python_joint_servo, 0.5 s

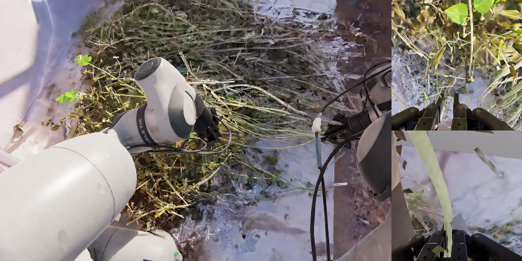R joints -6 24 -16 -120 42 116 32, 500 -296 91, -7 57 -82, -99 -12 0, 10. L joints 3 -25 -16 -157 -40 133 -74, 370 68 234, 4 -38 -92, 100 -1 5, 18. Camera 65 -4 915, 42 19 -89, 22 -97 -11
right.servo_j([-0.106, 0.426, -0.285, -2.091, 0.730, 2.033, 0.563])
right.gripper.move(0.010)
left.servo_j([0.053, -0.441, -0.278, -2.741, -0.698, 2.313, -1.286])
left.gripper.move(0.018)

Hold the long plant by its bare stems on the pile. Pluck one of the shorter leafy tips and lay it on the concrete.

right.gripper.move(0.000)
left.servo_j([0.215, -0.323, -0.074, -2.648, -0.570, 2.269, -1.014])
